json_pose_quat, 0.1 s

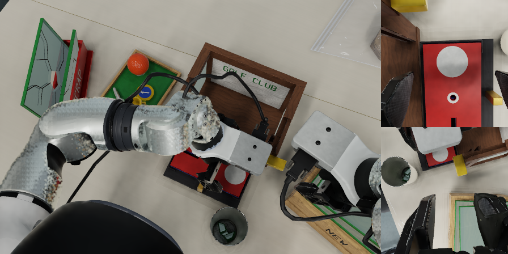R 278 -121 191, 9 41 -91, 98 -22 0, 40. L 277 -15 64, 1 -42 -91, -100 -3 0, 82. Camera 99 -34 681, 32 17 -93, 46 -89 0
{"right": {"position": [0.278, -0.121, 0.191], "rotation": [0.134, -0.763, -0.610, -0.169], "gripper": 0.040}, "left": {"position": [0.277, -0.015, 0.064], "rotation": [0.151, 0.700, -0.681, 0.156], "gripper": 0.082}}

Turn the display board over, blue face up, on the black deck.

{"right": {"rotation": [0.134, -0.763, -0.609, -0.168]}, "left": {"position": [0.278, -0.017, 0.057], "gripper": 0.083}}
